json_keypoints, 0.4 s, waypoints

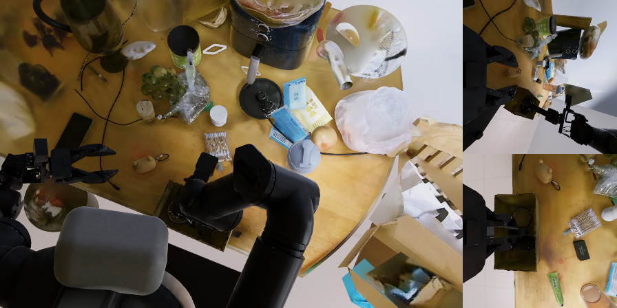R 261 -25 70, 0 -1 -100, -1 -100 1, 17. L 305 233 127, 50 -78 -37, -80 -58 14, 49. Camera 131 -184 1410, 24 9 -97, 37 -93 0
{"right": {"points": [260.8, -24.7, 190.4, 260.8, -6.8, 70.3, 260.3, -43.9, 70.5]}, "left": {"points": [245.6, 326.7, 171.5, 277.6, 212.7, 131.9, 333.2, 252.6, 122.2]}}

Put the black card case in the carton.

{"right": {"points": [260.0, -25.3, 190.4, 260.9, 4.5, 70.4, 260.1, -55.2, 70.4]}, "left": {"points": [245.3, 326.5, 171.5, 277.1, 212.3, 131.9, 333.3, 252.8, 122.0]}}
